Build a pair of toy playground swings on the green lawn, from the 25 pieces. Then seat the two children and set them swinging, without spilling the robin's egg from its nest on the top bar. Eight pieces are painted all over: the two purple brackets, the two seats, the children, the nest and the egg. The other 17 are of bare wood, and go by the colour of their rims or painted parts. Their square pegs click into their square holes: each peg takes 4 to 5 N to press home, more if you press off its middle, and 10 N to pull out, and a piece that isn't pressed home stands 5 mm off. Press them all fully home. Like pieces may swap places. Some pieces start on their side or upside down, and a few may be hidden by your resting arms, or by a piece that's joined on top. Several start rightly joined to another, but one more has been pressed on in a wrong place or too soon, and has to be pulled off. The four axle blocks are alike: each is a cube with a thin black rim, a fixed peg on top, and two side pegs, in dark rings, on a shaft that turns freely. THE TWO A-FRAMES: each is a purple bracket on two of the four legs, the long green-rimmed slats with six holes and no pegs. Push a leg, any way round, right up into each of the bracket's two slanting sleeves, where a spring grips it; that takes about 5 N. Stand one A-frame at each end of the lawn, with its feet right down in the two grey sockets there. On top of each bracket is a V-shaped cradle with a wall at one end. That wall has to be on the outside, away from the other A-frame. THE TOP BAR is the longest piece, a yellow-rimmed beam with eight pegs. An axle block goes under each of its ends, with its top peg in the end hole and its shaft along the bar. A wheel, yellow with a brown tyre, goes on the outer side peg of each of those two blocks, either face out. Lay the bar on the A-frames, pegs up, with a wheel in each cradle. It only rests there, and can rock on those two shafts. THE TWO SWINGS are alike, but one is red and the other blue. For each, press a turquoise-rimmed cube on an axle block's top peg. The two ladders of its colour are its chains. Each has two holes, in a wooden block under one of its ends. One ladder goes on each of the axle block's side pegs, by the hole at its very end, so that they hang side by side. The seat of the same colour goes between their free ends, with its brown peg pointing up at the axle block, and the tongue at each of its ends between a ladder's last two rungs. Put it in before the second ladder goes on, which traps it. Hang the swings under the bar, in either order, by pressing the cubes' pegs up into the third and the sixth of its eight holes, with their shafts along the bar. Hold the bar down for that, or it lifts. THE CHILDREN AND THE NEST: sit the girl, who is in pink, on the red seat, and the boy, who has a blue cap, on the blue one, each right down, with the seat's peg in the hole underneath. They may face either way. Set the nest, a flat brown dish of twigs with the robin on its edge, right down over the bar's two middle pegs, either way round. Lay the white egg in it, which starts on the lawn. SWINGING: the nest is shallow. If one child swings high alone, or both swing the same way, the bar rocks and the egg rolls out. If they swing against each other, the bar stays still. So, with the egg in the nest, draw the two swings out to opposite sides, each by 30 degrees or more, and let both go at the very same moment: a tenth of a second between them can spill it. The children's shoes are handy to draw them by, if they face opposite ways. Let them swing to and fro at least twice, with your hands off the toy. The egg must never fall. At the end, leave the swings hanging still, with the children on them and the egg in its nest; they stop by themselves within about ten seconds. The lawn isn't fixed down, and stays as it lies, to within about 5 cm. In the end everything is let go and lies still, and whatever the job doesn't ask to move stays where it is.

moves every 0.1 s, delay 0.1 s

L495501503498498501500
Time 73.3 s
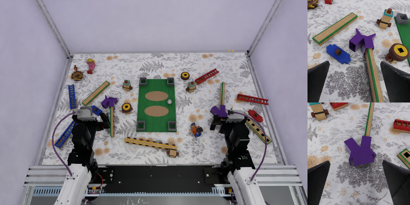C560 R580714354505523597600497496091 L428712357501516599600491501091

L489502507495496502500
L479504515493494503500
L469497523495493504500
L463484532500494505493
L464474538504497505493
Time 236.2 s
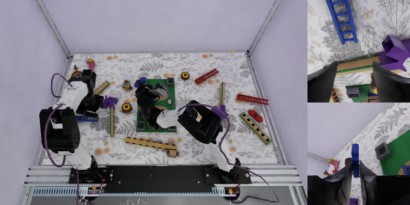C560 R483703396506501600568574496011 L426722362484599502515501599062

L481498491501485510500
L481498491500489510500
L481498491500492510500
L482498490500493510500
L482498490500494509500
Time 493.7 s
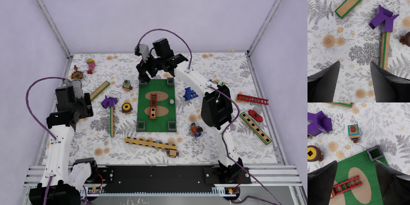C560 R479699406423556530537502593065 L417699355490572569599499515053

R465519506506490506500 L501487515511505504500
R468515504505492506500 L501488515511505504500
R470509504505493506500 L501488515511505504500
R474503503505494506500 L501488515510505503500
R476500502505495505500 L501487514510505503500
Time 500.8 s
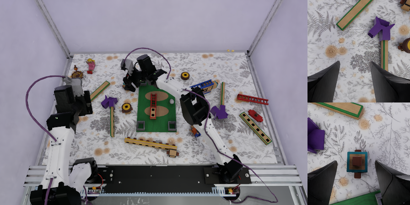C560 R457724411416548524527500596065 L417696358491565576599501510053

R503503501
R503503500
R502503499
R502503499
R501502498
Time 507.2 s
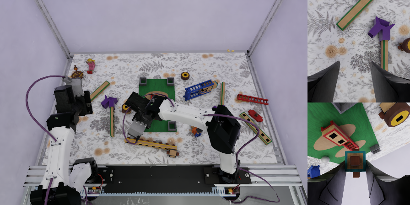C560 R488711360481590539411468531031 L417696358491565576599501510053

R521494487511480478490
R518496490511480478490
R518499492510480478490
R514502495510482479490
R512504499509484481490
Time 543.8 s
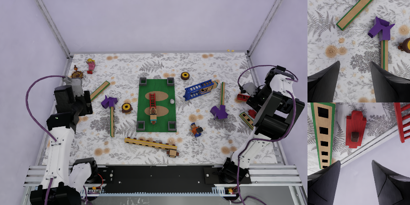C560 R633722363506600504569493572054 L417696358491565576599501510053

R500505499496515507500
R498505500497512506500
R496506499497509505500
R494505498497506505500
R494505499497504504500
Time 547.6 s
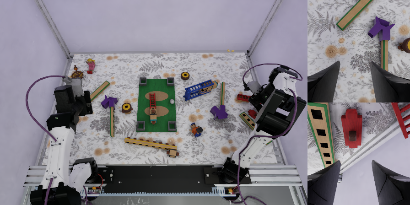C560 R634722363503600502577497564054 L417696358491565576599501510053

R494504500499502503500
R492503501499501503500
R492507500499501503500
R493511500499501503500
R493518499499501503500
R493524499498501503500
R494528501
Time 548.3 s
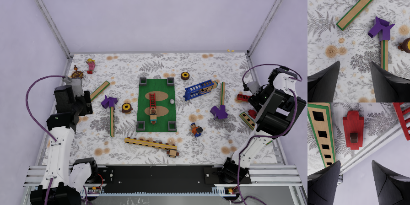C560 R633725362501600501577498564054 L417696358491565576599501510053

R496528502
R496524502
R496522502
R496519503
R495520502
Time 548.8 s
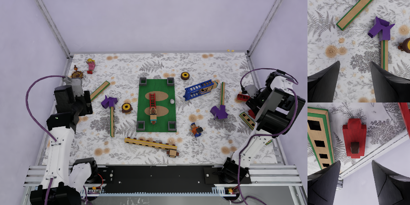C560 R633730362501600501577498564054 L417696358491565576599501510053

R495521500
R494517500
R495517500
R495517500
R494517500
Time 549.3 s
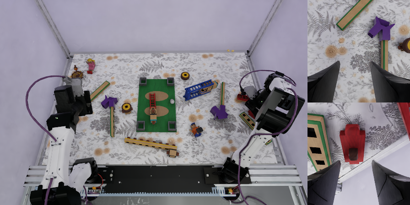C560 R633733363502600502577497564054 L417696358491565576599501510053

R494516499499501502500
R494513500
R494511499
R494509500
R494508500498501502500
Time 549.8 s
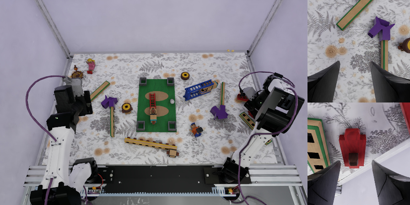C560 R633735363502600502577497564054 L417696358491565576599501510053

R494508499498501503500
R494508499498501503500
R494508499498502503500
R494508499498501502500
R494508499498501502500
R494508499498501502500
R494508499498501502500
R494508499498501502500
R495508498498501502500
R495508498498501502500
R496507498498501502500
R495507498498501502500
R496507498
R496507498
R496506498
R495506499
R495506499
R496506499
R496506499
R496506499
R496506499
R496505499
R496505499
R497503500
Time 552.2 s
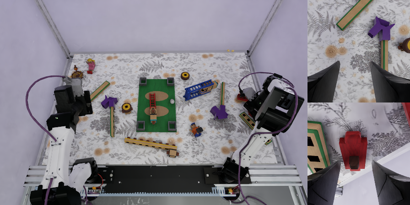C560 R633737362501600501578499563054 L417696358491565576599501510053

R497501500
R497501500
R497501500
R497501500
R497501500
R497501500
R498501500
R498501500
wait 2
R499500499500500501460
R499500499500500501460
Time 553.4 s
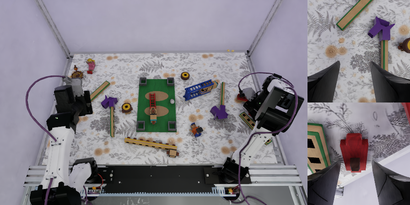C560 R632737362500600501578499563043 L417696358491565576599501510053

R499500499500500500460
R499500499500500500467
R499500499500500500467
R499500498499500500467
R499500498
R499500498
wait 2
R499493499 L502499500499499496500
R499486499 L504497500497498492500
R500473499501501502490 L511491501495497486500
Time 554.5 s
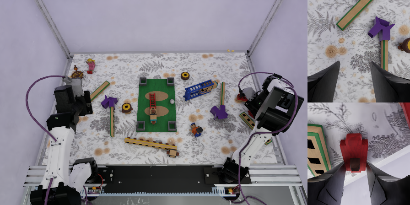C560 R632737362500600501578500563034 L417696358492565575599500510053

R501460499502501503490 L518483501493496480500
R491454502507502508490 L526478501493497476505
R478452503510503513490 L533480498491497474505
R476460500510503513490 L529489494491498479500
R470465501510503513490 L529490493492498480508
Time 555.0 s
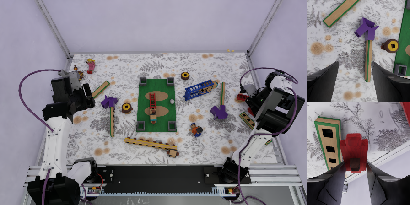C560 R626728362489599503578507562034 L423689361504571571597480515057

R465469504510503513490 L529491494492498481508
R458471504510503514490 L531490495492498481505
R466477502508503511490 L524491497494498485500
R461480501507503512490 L525491496494498485507
R458481501507503512490 L526492496493498484507
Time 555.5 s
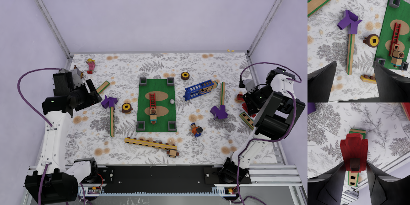C560 R615721363476596511579513560034 L431687360514574566591465520066

R453481501508503513490 L530490498493498482505
R449479502509503513490 L532490498492498480508
R449478504510503513490 L533491498492497480507
R450480505510504513490 L533492497492497480505
R450481506510504514490 L533493497492497480508
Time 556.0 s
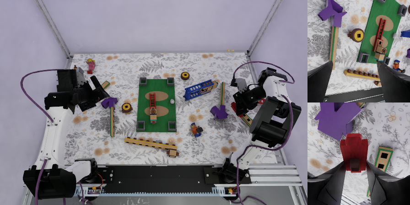C560 R597718361462591515578523559034 L441685361526575561583450525079

R451482508511504513490 L532494498492497480507
R451482510511504513490 L531495499493497480506
R451482511512505513490 L530497500493498480505
R451482512512505513490 L529499501493498479505
R452482512512505513490 L529503501493498480500
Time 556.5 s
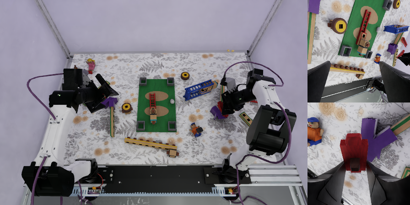C560 R578715360451585521576530558034 L450684361539572558570436532090

R452481513512504513490 L527507500492498480500
R452481513512504513490 L526507500492498480500
R452481514512504514490 L523506501492498480500
R451480514512505514490 L518504501494498482500
R451479515512505514490 L514503501495499484500
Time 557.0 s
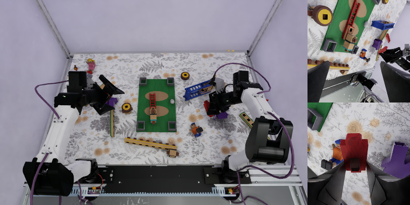C560 R560713360442577527574536557034 L457686361551567554554427541090

R452479516513505514490 L511502500495499485500
R452478516513504514490 L508500500497500489500
R452477517513505514490 L506500500497500492500
R454476517513504514490 L503500500498500495500
R454475518514505514490 L502502499498500496500
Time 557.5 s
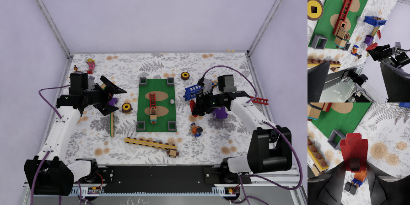C560 R541712360433567532570543557034 L459686361557563553547422543090

R454475519514505514490 L501503499498501497500
R458475519514506513490 L501503499498501497500
R457473521515506513490 L501503498498501497500
R457472521516507514490 L501503499498500497500
R458472521516507513490 L501503499498500497500
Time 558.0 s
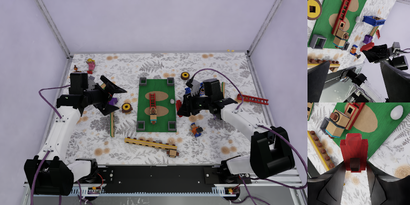C560 R524710359426557536566549558034 L460686361557563553546422543090

R457472521515507514490 L501503499498500497500
R456471522515508515490 L501504498498501498500
R456474522514508515490 L501504498498501498500
R455474520514508515490 L501504498498501498500
R455472521515508516490 L501504498498500498500
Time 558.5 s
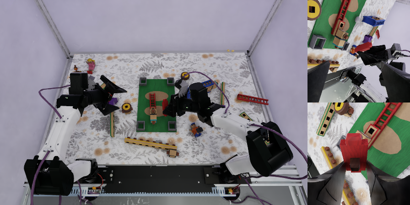C560 R506708360421546541562552559034 L460686361557563553546422542090

R455469521515508517490 L501504498498500498500
R454468520516508519490 L500504498498500498500
R454466520516508520490 L501504498498501498500
R454463520516509521490 L501504498498501498500
R453459520517509522490 L501504498498500497500
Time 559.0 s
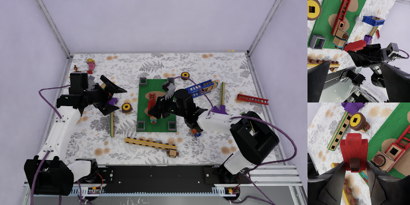C560 R489710360418535545557556560034 L460686362557563553546422542090

R455454521517509523490 L501504498498500498500
R458449522518509524490 L501504498498500498500
R467446522517508522490 L501503498498501498500
R473446521517508522490 L500503498498501498500
R477448519516508521490 L500503498498501498500
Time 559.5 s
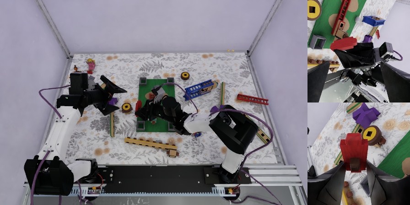C560 R475709361416521550552559562034 L460686362557563553546422542090

R479451517515507520490 L501503498498501498500
R482455515513506519490 L501503498498500498500
R485454515513506518490 L501503498498501498500
R486454515512506517490 L501503498498501498500
R487455513512505516490 L501503498498500498500
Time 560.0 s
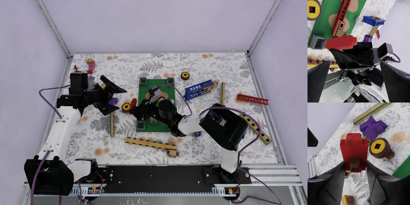C560 R469707362417511554549560563034 L460686362557563553546422542090

R488457512512505518490 L501503498498501498500
R489459511513506520490 L501503498498501498500
R492461511512506518490 L501503498498501498500
R495459510511505516490 L501503498498501498500
R498455511511504514490 L501503498498500498500
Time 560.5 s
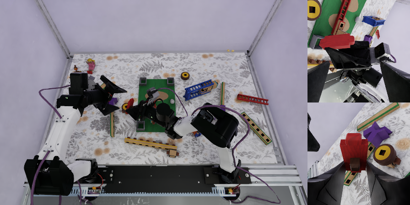C560 R466708362417503556546561564034 L460686362558562553546422542090

R499455511510504513490 L500503498498500498500
R499458510509504512490 L500503498
R499460510509504511490 L500503498
R499460510509504511490 L500503498
R499460510509504511490 L500502498
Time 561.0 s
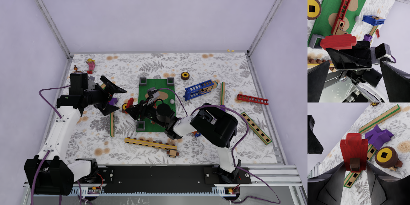C560 R466706363417501556545561565034 L460686361558562552545422543090

R499460510509504511490 L500502499
R499460510509504511490
R499461510509503511490
R499461510509503511490
R499464508508503510490
R500470507507503509490
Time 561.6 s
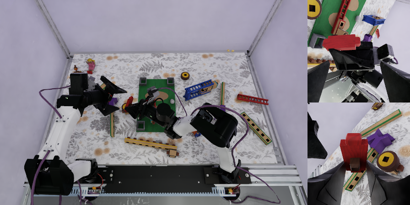C560 R465703363418497557543561566034 L460687361558562552545422543090

R501472507506503508490
R500472506506502508490
R500473506506502507490
R500473506506502507490
R500473506506502507490
R500473506506502507490
R500473506506502507490
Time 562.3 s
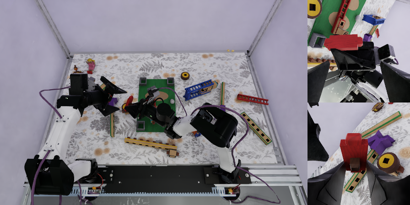C560 R465703364418496557543561566034 L460687361559562552544422544090

R501475506506502507490
R502480504505502506490
R502487502503501504490
R502491501
R502494502
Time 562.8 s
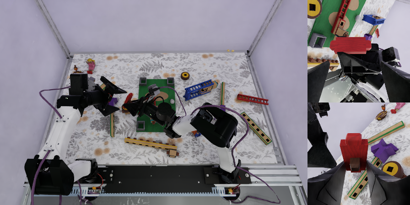C560 R465698365419490558541561568034 L460687361559562552544422544090

R502495501
R502495501
R501495501
R501495501
R501495501
R501496501
R501495501
R501495500
R501496500
R501496500
R501496501
R501496501
R501496501
R501496500
R501496500
R501496500
R501496500
R501496500
R500496500
R500497499
R500497499
R500497500 L499503498
R501497500 L497506495499499499500
R501497500 L501508497
R500497500 L506506500
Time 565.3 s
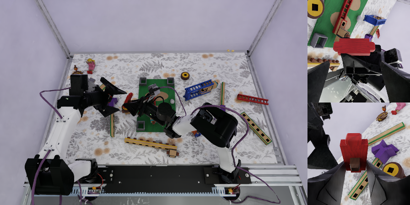C560 R465697365419489558540561568034 L459690360558564551544423546090

R500497500 L512505506
R500497500 L514506509
R500497500 L512507509
R500497499 L510508510
R500498499 L508507511
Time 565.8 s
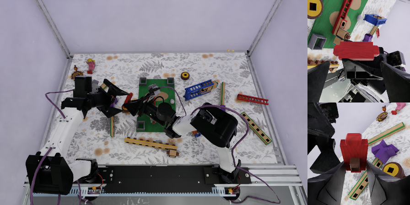C560 R465697365419489558540561568034 L463692362560562551542422546090

R500497500 L508507510
L507507509
L505506507
L505505507
L506506507
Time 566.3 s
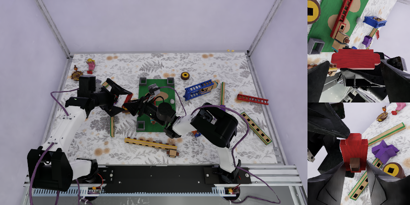C560 R465697365419489558540561568034 L465694364560562551542421545090

L506507506
L505506505
L503504504
L502503503
L502502502
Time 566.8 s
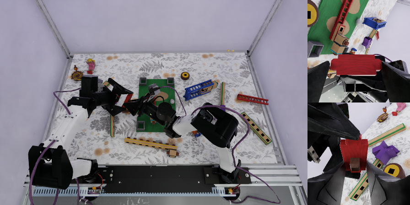C560 R465696365419488558540561569034 L466695366560561552542421545090

L502502501
L501502501
L501502501
hold
hold
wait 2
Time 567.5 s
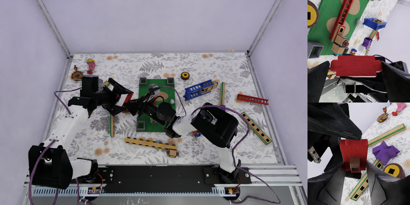C560 R465696365419488558540561569034 L466695366559562552543422545090

hold
hold
hold
hold
hold
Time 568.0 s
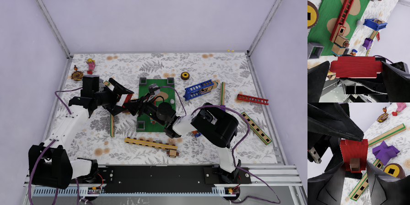C560 R465696365419488558540561569034 L466696366558562552543422545090

L498500500500500500460
L497500501500500500460
L497501500499500500460
L498501499499500501460
L498501499499500501460
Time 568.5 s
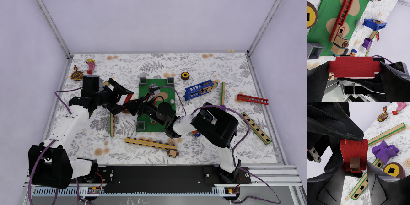C560 R464696365419489557540561569034 L467695366559562552543421545083

L498501499
L498501499
L498501499
L498501499
L498501499
L498501499
L498501499
L498501499
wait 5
R500500499501500500523
R500500498501500500523
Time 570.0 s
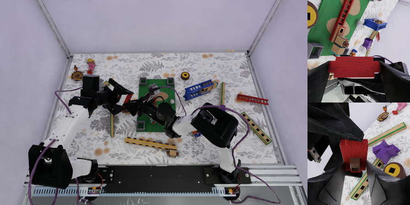C560 R464696364419489557540561568034 L466695366558562552543422545083

R500500499501500499522
R500502498 L502495503503500498490
R500504499 L504492505505501497490
R499504498 L504491505505501497490
R505507494 L504491505505501497490
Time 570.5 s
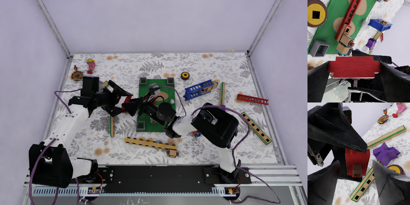C560 R465695365420487558540561569056 L465698365557566549545425549083

R511508490 L504491505505501497490
R522511483498500497500 L504492504502498497490
R530516477497501496500 L504493504499495497490
R538518479495504492500 L499496504495491497490
R543516485494508488500 L494499503492487497490
